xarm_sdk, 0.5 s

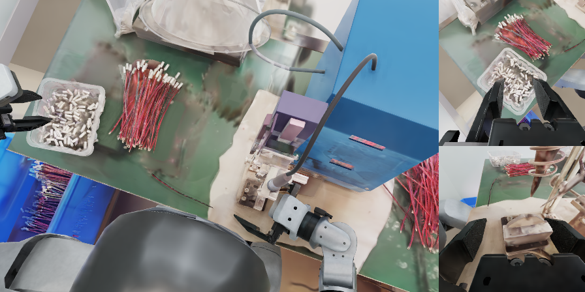R 164 -46 18, 19 92 -33, 98 -20 1, 82. L 191 335 120, 44 -45 -78, -70 -71 1, 40. Camera 100 -7 712, 20 6 -98, 30 -95 0
right.set_servo_cartesian([164.0, -45.9, 18.4, 177.6, -70.4, 80.8])
right.set_gripper_position(850)
left.set_servo_cartesian([190.6, 335.2, 120.4, 179.2, -38.9, -44.1])
left.set_gripper_position(415)

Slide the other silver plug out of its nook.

right.set_servo_cartesian([161.1, -58.1, 26.7, 180.9, -69.7, 77.5])
left.set_servo_cartesian([190.9, 333.8, 128.5, 178.9, -39.7, -43.6])
left.set_gripper_position(416)
